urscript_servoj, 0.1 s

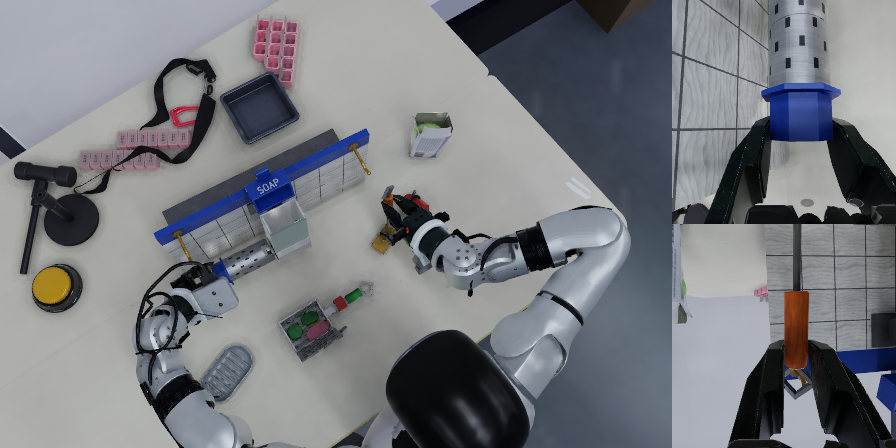R joints -51 -88 69 -50 -86 12 59, 299 -156 149, 89 0 -45, 2 100 4, 16. L joints -67 49 -58 57 -18 -38 -58, 385 136 80, 31 -66 -68, -85 13 -51, 37. Camera 80 115 1139, 23 -17 -96, -59 -81 0
servoj([-0.8930, -1.5328, 1.2094, -0.8691, -1.4960, 0.2170, 1.0333]) # right
rq_move(206) # right
servoj([-1.1681, 0.8571, -1.0036, 0.9868, -0.3208, -0.6581, -1.0157]) # left
rq_move(140) # left

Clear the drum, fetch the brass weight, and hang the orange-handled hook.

servoj([-0.8751, -1.6248, 1.2080, -0.8233, -1.4592, 0.2347, 0.8975]) # right
rq_move(255) # right
servoj([-1.1626, 0.8732, -1.0077, 0.9227, -0.3164, -0.6169, -0.9957]) # left
rq_move(255) # left
